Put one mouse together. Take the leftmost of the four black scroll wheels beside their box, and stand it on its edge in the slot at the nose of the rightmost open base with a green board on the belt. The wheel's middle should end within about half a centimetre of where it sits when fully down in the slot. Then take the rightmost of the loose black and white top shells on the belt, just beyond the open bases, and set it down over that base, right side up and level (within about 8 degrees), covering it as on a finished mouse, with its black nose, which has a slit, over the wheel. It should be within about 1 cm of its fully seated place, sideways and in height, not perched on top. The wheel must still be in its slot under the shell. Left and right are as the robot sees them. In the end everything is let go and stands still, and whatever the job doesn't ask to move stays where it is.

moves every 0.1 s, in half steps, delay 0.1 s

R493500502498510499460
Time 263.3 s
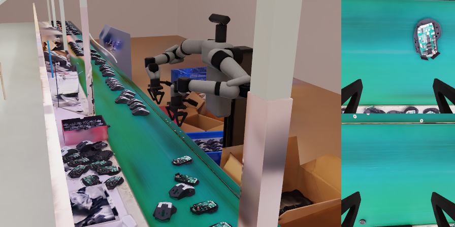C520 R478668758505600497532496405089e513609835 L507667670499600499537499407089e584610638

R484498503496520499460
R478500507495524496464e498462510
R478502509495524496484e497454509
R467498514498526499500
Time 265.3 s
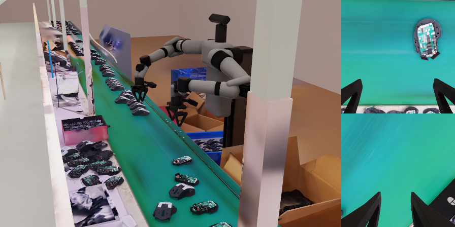C520 R453670765503598478448483416037e513597838 L507667670499600499537499407089e584610638

R474506501492526497500e497506497
R474506501494524498500e497504497
R471506502494524498500
R468502499492526497500
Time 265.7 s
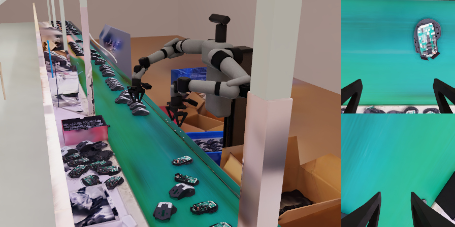C520 R447672767501597475432482429037e513600838 L507667670499600499537499407089e584610638

R472504500492526497500
R473506499494526498500
R471508498494526498500
R473508499492524497500
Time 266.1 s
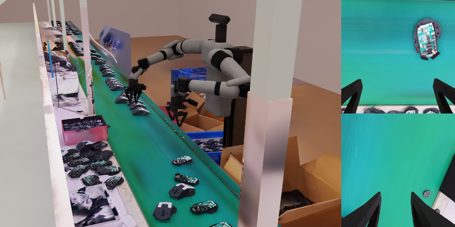C520 R442673768498596472420482442037e512603837 L507667670499600499537499407089e584610638

R473508499492524497500
R471508498494526500500
R472508496494526500500
R474510497492526497500
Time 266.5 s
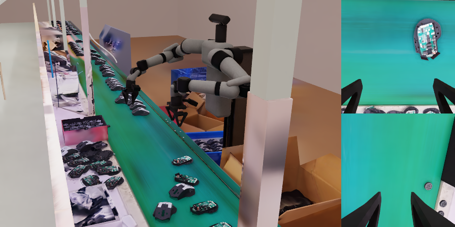C520 R436675769494595470411482458037e512607835 L507667670499600499537499407089e584610638

R471510498492526497500
R473510499494526498500
R474510497494524500500
R472510496494526500500
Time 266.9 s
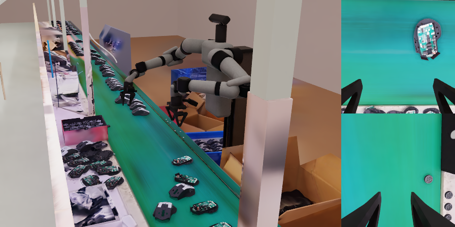C520 R431678769490594468404483478037e511613832 L507667670499600499537499407089e584610638

R474512497494526498500
R472512496494524498500
R471512498494526500500
R471512498494526500500
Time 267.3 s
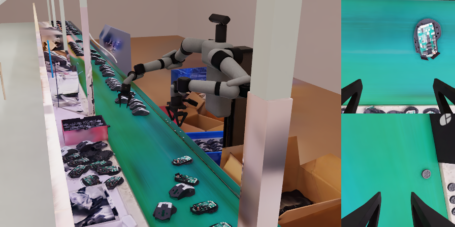C520 R427681770487594467401484495037e510617830 L507667670499600499537499407089e584610638

R474512495494524500500
R472512496494526500500
R474514497494526498500
R475516497494526498500
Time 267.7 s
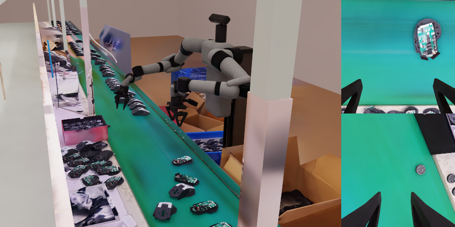C520 R421684770482593467402487516037e509622825 L507667670499600499537499407089e584610638

R474516495494526498500
R474514495494524498500
R474514495496524500500
R474516495496526500500
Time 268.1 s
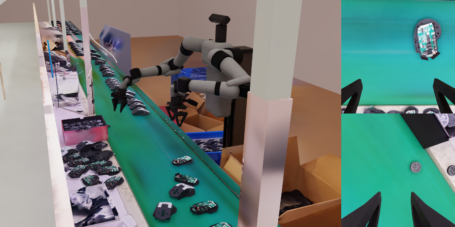C520 R417688770479592468406489532037e507626820 L507667670499600499537499407089e584610638

R477518494494526498500
R477518494494526498500
R476514495494526500500
R476512495494524500500
